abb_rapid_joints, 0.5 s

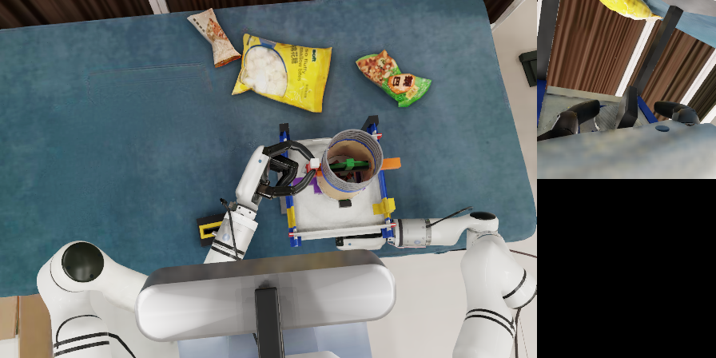R joints 40 -93 -14 -31 -133 97 -94, 374 -170 138, 93 37 8, -31 87 -38, 58, tips -1 90 130, -12 141 148, -18 69 92, -34 75 80, -50 77 69. L joints -81 -91 -19 -117 30 90 -29, 383 -103 381, -3 -94 34, 100 -2 3, 12, tips -3 101 112, 16 115 143, 21 69 88, 37 74 78, 53 78 69. Camera 199 -6 1119, 22 -3 -97, -11 -99 0
T_ROB_R: MoveAbsJ [40.2,-93.1,-14.4,-30.7,-132.8,96.7,-94.4], vmax, fine, tool0;
T_ROB_R: g_MoveTo 58.5;
T_ROB_R: Set_thumb [-0.8,90.2,129.7];
T_ROB_R: Set_index [-12.1,140.6,148.1];
T_ROB_R: Set_middle [-17.9,69.4,92.4];
T_ROB_R: Set_ring [-34.4,74.8,80.5];
T_ROB_R: Set_little [-50.5,76.9,68.9];
T_ROB_L: MoveAbsJ [-80.8,-91.2,-19.2,-116.6,29.7,90.4,-28.8], vmax, fine, tool0;
T_ROB_L: g_MoveTo 11.6;
T_ROB_L: Set_thumb [-2.8,100.7,112.2];
T_ROB_L: Set_index [16.4,115.1,143.5];
T_ROB_L: Set_middle [20.5,68.8,87.7];
T_ROB_L: Set_ring [37.1,73.9,77.9];
T_ROB_L: Set_little [53.2,77.7,69.1];

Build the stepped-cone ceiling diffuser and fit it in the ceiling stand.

T_ROB_R: MoveAbsJ [41.2,-95.4,-14.0,-25.5,-132.4,98.1,-91.0], vmax, fine, tool0;
T_ROB_R: g_MoveTo 49.0;
T_ROB_R: Set_thumb [-0.7,91.0,129.0];
T_ROB_R: Set_index [-12.3,137.9,148.1];
T_ROB_L: MoveAbsJ [-80.5,-91.1,-18.8,-116.7,30.1,90.4,-29.1], vmax, fine, tool0;
T_ROB_L: g_MoveTo 27.7;
T_ROB_L: Set_thumb [-2.0,99.0,115.8];
T_ROB_L: Set_index [16.6,119.8,144.9];
T_ROB_L: Set_middle [20.5,68.8,87.6];
